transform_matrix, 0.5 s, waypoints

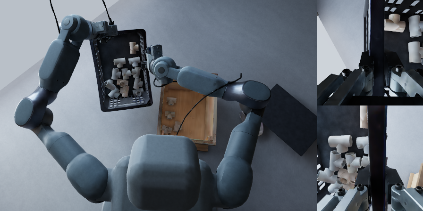R 593 110 439, 49 33 -81, 30 -93 -21, 15. L 687 257 541, 49 -30 -82, -87 -16 -46, 11. Camera -13 6 1585, 32 2 -95, 5 -100 -1
right matrix: 0.822 0.295 0.488 0.593 0.136 -0.932 0.335 0.110 0.553 -0.209 -0.806 0.439; gripper: 0.015
left matrix: -0.007 -0.873 0.487 0.687 -0.942 -0.158 -0.297 0.257 0.336 -0.461 -0.821 0.541; gripper: 0.011

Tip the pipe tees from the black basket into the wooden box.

right matrix: 0.721 0.337 0.606 0.652 0.108 -0.918 0.381 0.089 0.684 -0.209 -0.698 0.473; gripper: 0.000
left matrix: -0.042 -0.783 0.620 0.722 -0.958 -0.144 -0.247 0.229 0.283 -0.605 -0.744 0.599; gripper: 0.000
